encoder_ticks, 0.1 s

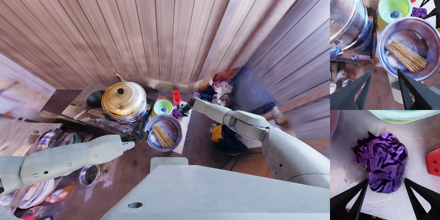R joints -49 -26 89 49 -17 -10 45, 605 -120 16, 0 37 -93, 100 -4 -1, 88. L joints 31 72 -83 -130 89 18 -50, 336 216 223, 45 -12 -88, -26 -97 0, 60. Torso joints -123. Base. Head 0 62. Camera 161 59 905, 47 0 -88, 0 -100 0
1489,1747,3060,2609,1858,1934,2560,88,2402,2869,1100,568,3061,2247,1479,60,-123,0,0,2048,2048,2753

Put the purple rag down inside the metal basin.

1492,1745,3059,2613,1860,1928,2550,90,2402,2869,1100,568,3061,2247,1479,60,-123,0,0,2048,2048,2752
